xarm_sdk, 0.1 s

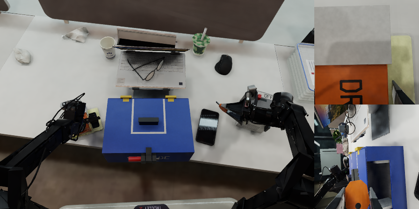R 361 -284 182, 44 84 -32, -8 -31 -95, 28. L 379 282 34, 47 16 -87, 32 -95 0, 84. Camera 4 8 850, 49 -5 -87, -4 -100 4
right.set_servo_cartesian([360.7, -283.9, 182.2, -108.6, -3.8, -26.1])
right.set_gripper_position(269)
left.set_servo_cartesian([378.8, 281.6, 33.5, 179.8, -29.7, 18.6])
left.set_gripper_position(812)

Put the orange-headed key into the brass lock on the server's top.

right.set_servo_cartesian([363.0, -299.1, 180.6, -111.4, 3.7, -33.6])
right.set_gripper_position(0)
left.set_servo_cartesian([378.2, 282.4, 36.9, 179.6, -29.9, 19.0])
